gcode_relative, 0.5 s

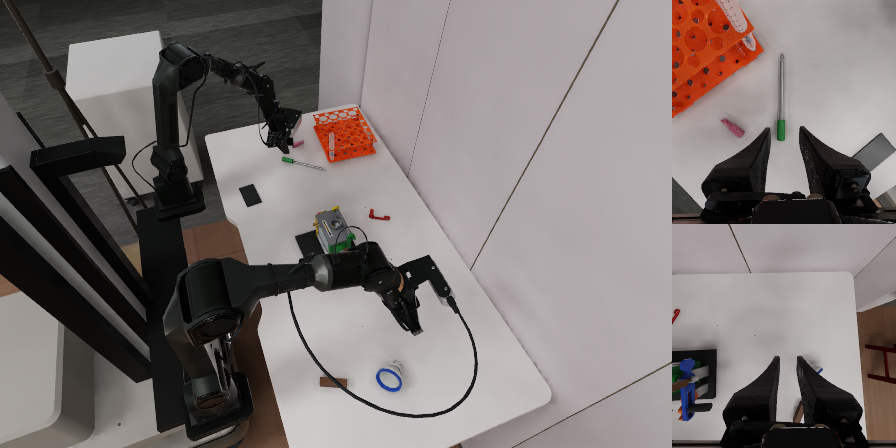R 415 -313 200, 43 -1 -90, -2 -100 0, 21. L 356 394 76, 24 -17 -95, -60 -80 -1, 35. Camera 134 -627 959, 22 58 -78, 93 -36 0

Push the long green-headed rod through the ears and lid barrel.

T1 G91 G1 X0.0 Y0.0 Z0.0 A0.0 B0.0 C0.0 S20.9
T2 G91 G1 X-3.4 Y3.3 Z-1.9 A-0.1 B0.1 C-0.2 S35.0
